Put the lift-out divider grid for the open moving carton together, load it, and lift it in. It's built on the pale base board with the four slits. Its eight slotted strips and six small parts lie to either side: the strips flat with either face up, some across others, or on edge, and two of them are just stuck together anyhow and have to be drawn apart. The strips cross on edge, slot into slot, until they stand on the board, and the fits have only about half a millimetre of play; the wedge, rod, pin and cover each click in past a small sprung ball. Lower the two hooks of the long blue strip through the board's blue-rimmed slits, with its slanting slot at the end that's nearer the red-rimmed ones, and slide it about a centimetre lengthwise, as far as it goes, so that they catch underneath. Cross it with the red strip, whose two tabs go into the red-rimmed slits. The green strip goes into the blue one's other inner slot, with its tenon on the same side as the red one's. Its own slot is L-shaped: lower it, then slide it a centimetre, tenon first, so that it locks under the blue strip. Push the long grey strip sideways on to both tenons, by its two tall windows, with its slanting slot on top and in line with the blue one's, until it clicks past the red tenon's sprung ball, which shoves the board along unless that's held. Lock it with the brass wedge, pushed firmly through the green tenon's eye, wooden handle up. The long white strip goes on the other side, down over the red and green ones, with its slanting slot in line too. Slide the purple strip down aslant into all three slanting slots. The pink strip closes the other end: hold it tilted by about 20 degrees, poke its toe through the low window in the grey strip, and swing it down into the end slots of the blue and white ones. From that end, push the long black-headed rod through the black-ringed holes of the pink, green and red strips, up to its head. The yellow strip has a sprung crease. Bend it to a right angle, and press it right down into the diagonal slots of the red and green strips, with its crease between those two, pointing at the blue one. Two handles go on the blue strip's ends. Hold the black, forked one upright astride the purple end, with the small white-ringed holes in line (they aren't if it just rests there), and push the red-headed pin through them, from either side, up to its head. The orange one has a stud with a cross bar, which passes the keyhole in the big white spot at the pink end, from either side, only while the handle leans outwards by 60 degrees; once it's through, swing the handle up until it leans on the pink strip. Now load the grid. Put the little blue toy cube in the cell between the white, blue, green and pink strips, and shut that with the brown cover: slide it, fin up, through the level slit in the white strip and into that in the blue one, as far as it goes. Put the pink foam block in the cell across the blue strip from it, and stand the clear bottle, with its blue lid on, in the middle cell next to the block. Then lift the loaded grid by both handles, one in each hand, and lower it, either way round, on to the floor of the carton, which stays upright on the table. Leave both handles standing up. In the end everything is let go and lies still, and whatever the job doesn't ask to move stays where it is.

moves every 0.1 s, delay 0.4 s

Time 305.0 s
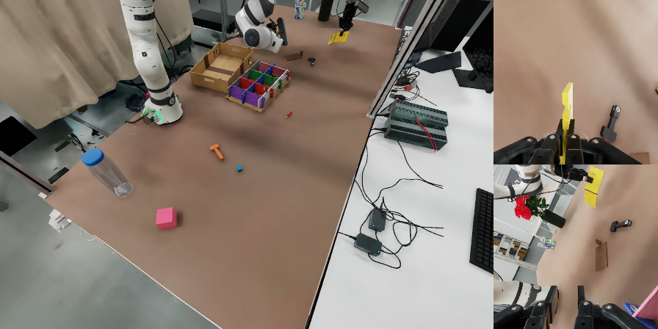C554 R538647572541539583529581448028e419550499 L648678640472576441421447469006e567566706

R499499501 L423470455484494523494
R497498501 L424470455484495523494
R497498501 L426471455484496523494
R497498500 L427472454483496523494
R497498500 L429473454483497524494
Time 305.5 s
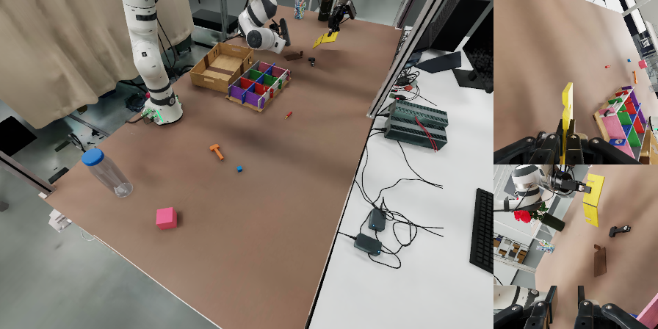C554 R541648572542538582529580448028e422552500 L619668617461548421444420479006e560560706

R497498499 L430474453482498525494
R497498499 L434476455482499526494
R497498499 L438479457481500526494
R497498500 L445483463481502526494
R497498500 L450486468480502526494
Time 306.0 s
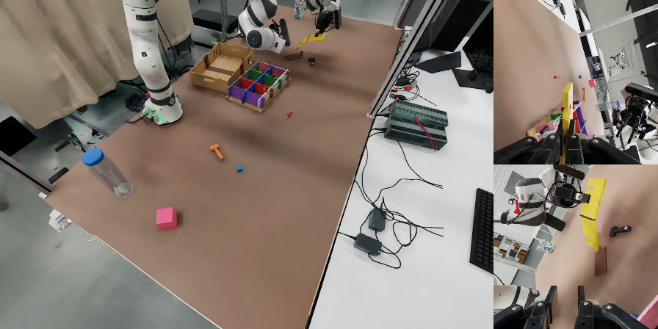C554 R541648572542538583530580448028e422552500 L593659597456515411471404498006e559560703

R497499500 L457488475481503526494
R497499499 L461490480481504525494
R497499499 L475494488486503518494
R498500499 L489496493491502511494
L500497495495501505494
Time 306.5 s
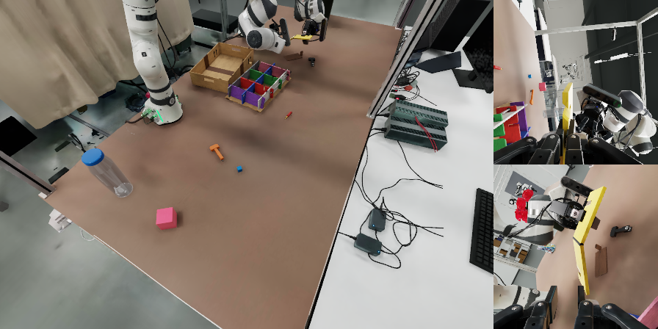C554 R541648572542537583530580449028e422552500 L570652582456480412502402522006e564565698

L503495497497501502494
L503494497
L501494498
L500496499
hold
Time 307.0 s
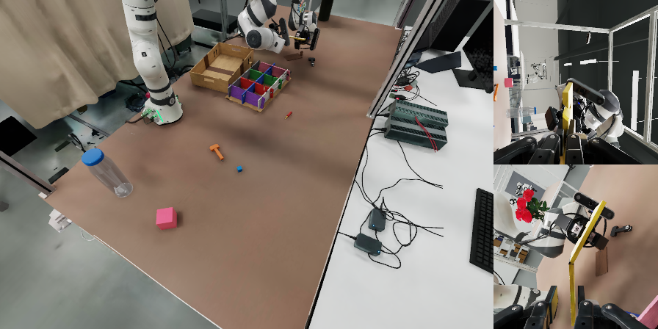C554 R540647572542538583530580449028e422551500 L564652579459464416516407532006e570573695

hold
L499502499
L500502500
hold
hold
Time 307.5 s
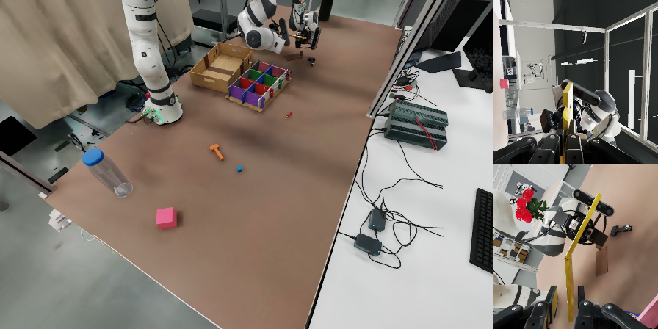C554 R540647572542538583530580449028e421551500 L565650579459462417516407534006e571574694

hold
hold
hold
hold
R506504509
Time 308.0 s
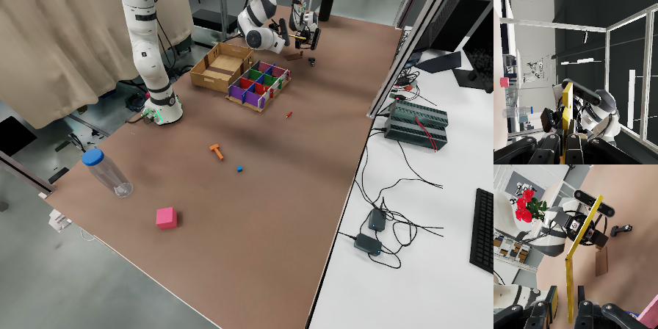C554 R540647572542537583530581449028e422552500 L564650579458463417517407533006e571574694

R511508519
R514510524499500500500
R517513528
R518514525
R518515521497502500500
R517513516497502500500
R515511514498502500500
R513508510
